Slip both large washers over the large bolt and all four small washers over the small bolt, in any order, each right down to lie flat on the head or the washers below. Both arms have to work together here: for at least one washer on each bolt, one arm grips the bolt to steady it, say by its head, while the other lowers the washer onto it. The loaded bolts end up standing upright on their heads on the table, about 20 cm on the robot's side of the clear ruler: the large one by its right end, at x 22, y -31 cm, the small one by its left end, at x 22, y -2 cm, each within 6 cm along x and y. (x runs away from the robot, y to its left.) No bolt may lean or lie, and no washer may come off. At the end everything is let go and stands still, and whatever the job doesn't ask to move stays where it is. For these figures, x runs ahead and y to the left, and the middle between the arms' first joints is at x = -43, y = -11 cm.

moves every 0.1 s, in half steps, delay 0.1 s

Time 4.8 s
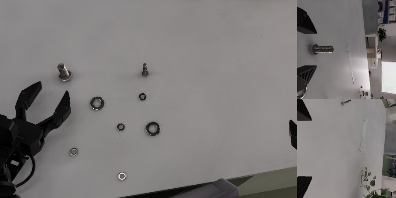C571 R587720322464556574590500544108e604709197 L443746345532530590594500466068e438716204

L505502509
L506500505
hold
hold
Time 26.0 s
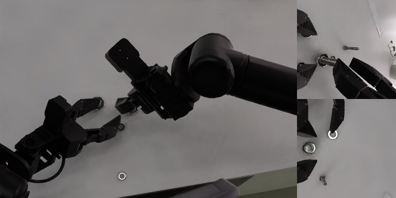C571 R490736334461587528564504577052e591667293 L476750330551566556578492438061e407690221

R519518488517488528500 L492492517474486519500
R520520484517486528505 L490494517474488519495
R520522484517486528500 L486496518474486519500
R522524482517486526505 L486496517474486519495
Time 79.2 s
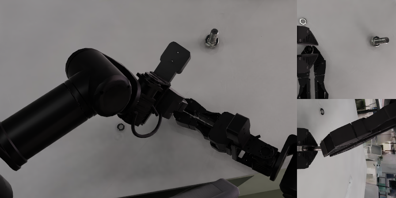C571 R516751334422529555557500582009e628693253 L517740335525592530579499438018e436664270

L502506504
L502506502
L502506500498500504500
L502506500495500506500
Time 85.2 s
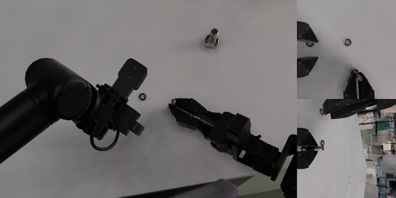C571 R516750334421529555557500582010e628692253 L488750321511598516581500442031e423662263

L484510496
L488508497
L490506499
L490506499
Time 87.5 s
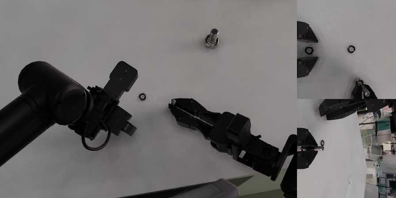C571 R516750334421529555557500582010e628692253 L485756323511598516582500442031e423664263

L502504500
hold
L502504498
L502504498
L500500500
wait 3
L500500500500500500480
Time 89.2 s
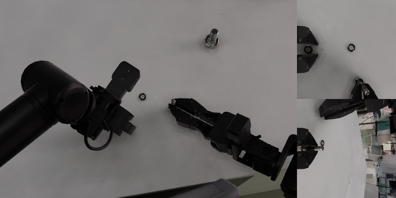C571 R516750334421529555557500582010e628692253 L487754323511598515581500442018e424664264

L560452523513502491500
L553466514509502491500
L557468513509504491500
L559468515511504491500
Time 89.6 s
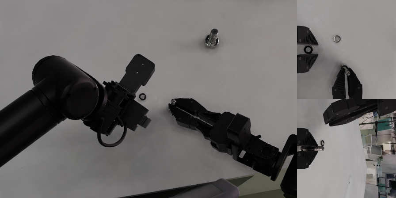C571 R516750334421529555557500582010e628692253 L498746327516596523580501441018e427663266

L563468511511504491500
L538480506505502494500
L530484503505502494500
L529482507505500494500
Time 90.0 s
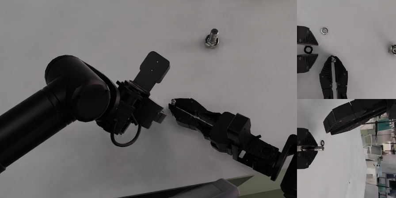C571 R516750334421529555557500582010e628692253 L505743328520594526579500439018e428663267

L531482508505502494500
L528486505504502496500
L522488505
L520488502502500496500
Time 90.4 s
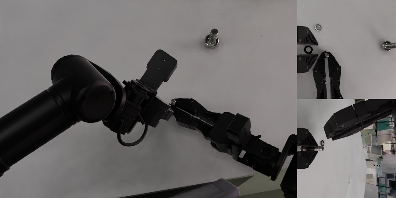C571 R516750334421529555557500582010e628692253 L510740329521593529579501439018e429663267

L518488504
L516490504502500496500
L516490504
L516490504502502496500
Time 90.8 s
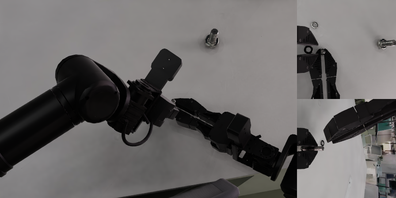C571 R516750334421529555557500582010e628692253 L512739330523593530579500439018e430663268

L512492503
L506494501
L504496500
L504496500
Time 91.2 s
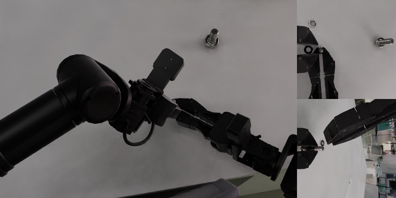C571 R516750334421529555557500582010e628692253 L513738330524592531578500438018e431663268

L504496500
L504496500
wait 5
L505506509
L512510516
L514512516
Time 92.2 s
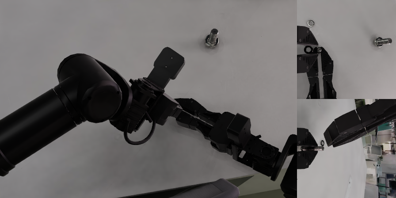C571 R516750334421529555557500582010e628692253 L515739332525592531579500438018e432663268

L511514513
L503510506
L504506504
L506508505
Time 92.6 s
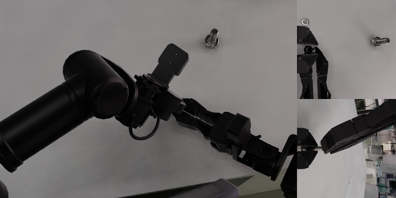C571 R516750334421529555557500582010e628692253 L516740334525592531579500438018e434664270

L506506505
L504506504
L504504504
L504504504
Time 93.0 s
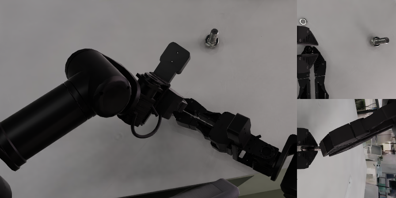C571 R516750334421529555557500582010e628692253 L517741335525592531579499438018e436664270

L502504504
L502504502
L502504502
L502504502500500504500
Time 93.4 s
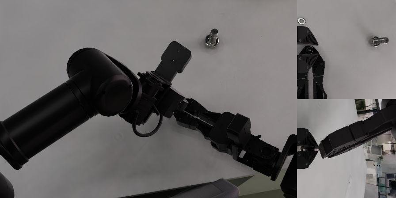C571 R516750334421529555557500582010e628692253 L518741335525592531579499438018e437663271

L500504502495500506500
L502502502491500507500
L500500504489500509500
L500502502489500511500
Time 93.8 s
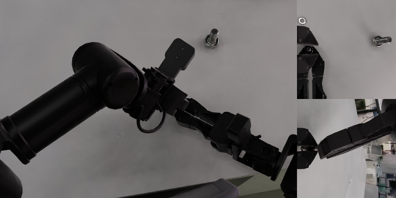C571 R516750334422529555557500582010e628692253 L518742335520595525579500439018e441662273

L500500502493500507500
hold
hold
hold
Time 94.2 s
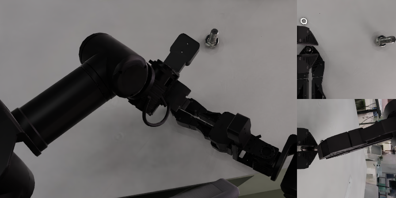C571 R516750334422529555557500582010e628692253 L518742335517596523579500439018e447660275

hold
R500500500500500500540 L500502500496500504500
R500500500500500500540 L498506500491500507500
R500500500500500500540 L498506500493500505500
R500500500500500500539 L498506502
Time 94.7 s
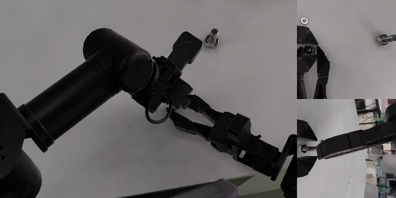C571 R516750334422529555557500582045e628692253 L518743336515597519579500438018e449659275

R500500500500500500527 L498508500
R500500500500500500516 L498508498
R500500500500500500506 L498520498
L498530498
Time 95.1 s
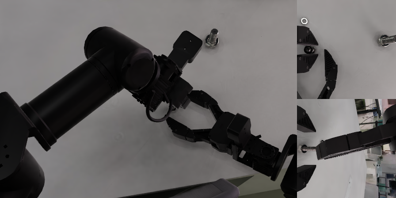C571 R516750334422529555557500582071e628692253 L518744336515597519579500439018e450659276

L498530496
L500524496
L500522498
L500520496
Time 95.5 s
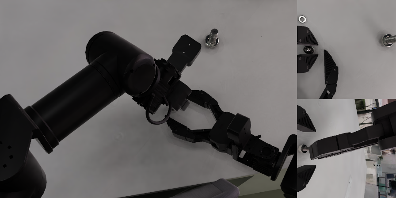C571 R516750334422529555557500582072e628692253 L518748336515597519579500439018e450661275

L500518496
L500518498
L498516498
L498512498
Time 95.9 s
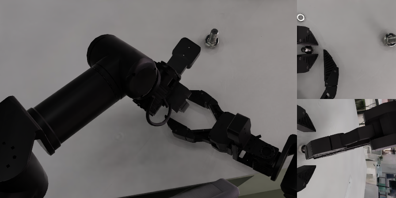C571 R516750334422529555557500582072e628692253 L518751336515597519579500439018e451662275

L500512498
L500510498
L500506496
L500504498
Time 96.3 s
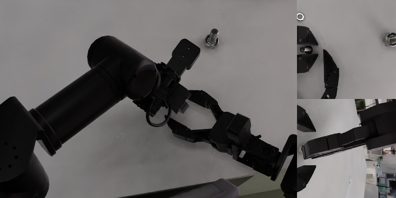C571 R516750334422529555557500582072e628692253 L518752336515597519579500439018e451663275

L500504498
L500504498
L498504498
L498504498
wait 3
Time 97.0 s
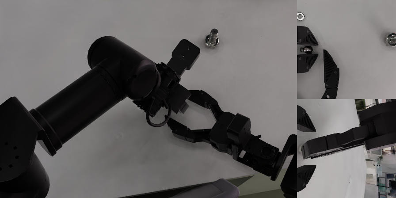C571 R516750334422529555557500582072e628692253 L518752336514597519579500439018e451663275

hold
R500498500 L500500498500500500514
R500496500 L500498498500500500514
R500496500 L500496500500500500511
L500492502500500500505
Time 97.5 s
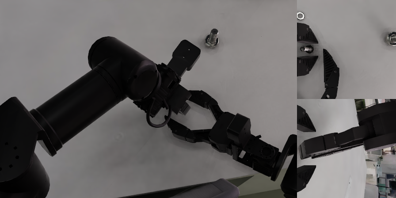C571 R516750333421529554557500582072e628692253 L518752335514597518579500438030e451662275

L500462502
L502434502
L501422510
L472444515502498500500
